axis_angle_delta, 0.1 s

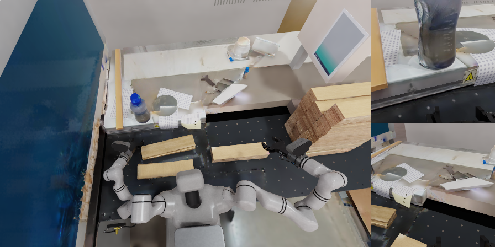R 239 -421 375, 76 30 -58, 38 -92 2, 62. L 435 317 143, 79 -23 -57, -28 -96 0, 62. Camera -109 29 1288, 49 -3 -87, -11 -99 -2

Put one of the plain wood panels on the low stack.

right position: 0.3 0.4 -0.3; rotation: 0.03 0.99 -0.14 0.4; gripper: 5.0
left position: -0.2 0.0 -0.1; rotation: 0.02 1.00 -0.04 0.4; gripper: 3.1
